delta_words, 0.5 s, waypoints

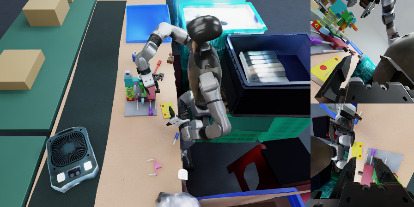R -6 777 682, 31 89 -33, -94 25 -22, 38. L 108 846 654, -35 -29 89, 69 -73 3, 69. Camera 948, 0 79 61, 100 0 0

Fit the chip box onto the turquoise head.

R right 34 down 13 near 25 tipnear 15 cw 5 tipright 7 open 1 L right 0 open 1
